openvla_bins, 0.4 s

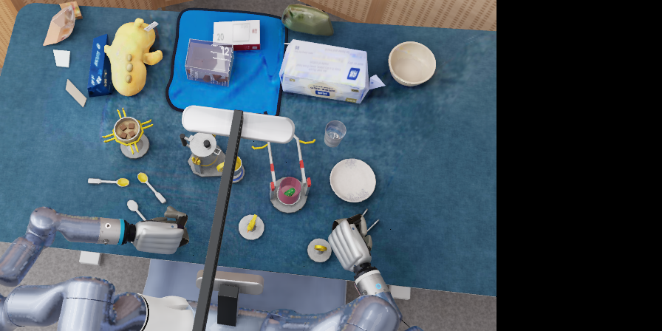R 265 156 1474, 34 -9 94, -70 -69 19, 43, tips -18 95 123, -32 133 138, -27 82 75, -44 82 67, -61 88 57. L -182 141 1480, 3 9 100, 92 38 -7, 30, tips 32 93 115, 58 125 134, 54 83 87, 90 89 99, 80 91 59. Camera 1505, 0 -32 -95

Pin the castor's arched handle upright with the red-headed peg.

128 128 128 128 128 128 117 128 128 128 128 128 128 128 128 128 128 128 128 128 128 128 128 142 127 138 149 149 83 128 128 128 128 128 128 128 128 128 128 128 128 128 128 128
